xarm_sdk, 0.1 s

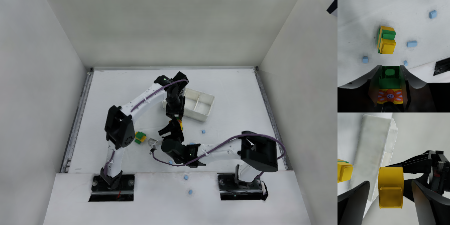R 240 6 154, 91 28 -31, 26 20 94, 68. L 283 -7 150, 8 -25 -96, -18 -95 23, 31. Camera -179 38 963, 52 0 -86, -1 -100 0
right.set_servo_cartesian([239.6, 6.3, 153.8, 108.2, 6.4, 109.0])
right.set_gripper_position(610)
left.set_servo_cartesian([283.3, -7.4, 150.1, 166.5, -7.2, -9.2])
left.set_gripper_position(277)

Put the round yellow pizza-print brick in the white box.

right.set_servo_cartesian([239.6, 6.3, 153.8, 108.2, 6.2, 108.9])
right.set_gripper_position(252)
left.set_servo_cartesian([283.4, -7.5, 150.1, 166.5, -7.2, -9.2])
left.set_gripper_position(0)
